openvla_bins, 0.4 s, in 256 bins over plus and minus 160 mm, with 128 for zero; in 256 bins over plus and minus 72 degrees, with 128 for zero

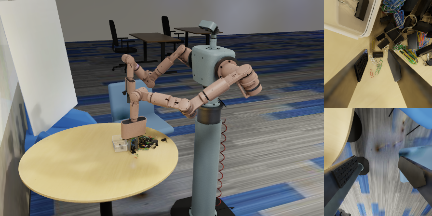R -237 -35 2274, -4 94 34, -32 -33 89, 82. L -168 233 1771, -7 90 42, 82 -19 53, 39. Camera 856, 0 -94 -34

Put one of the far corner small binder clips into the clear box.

128 128 128 128 128 128 255 128 137 133 128 127 126 119
